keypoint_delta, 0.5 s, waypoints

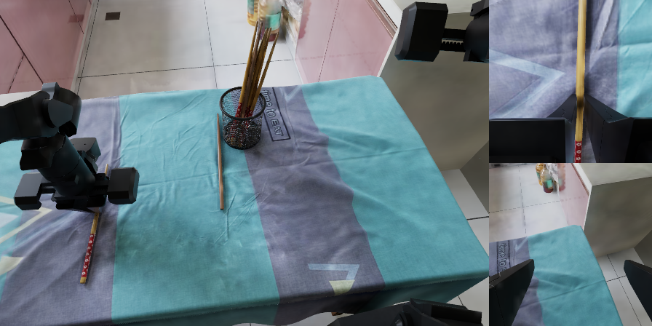R 286 263 381, 11 65 76, 99 -2 -13, 86. L -268 536 269, 0 100 -1, 100 0 7, 5. Camera 550, 1 82 57, 100 -1 0

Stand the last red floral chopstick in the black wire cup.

R500500500500500500500500500 L600376527511474608521473618
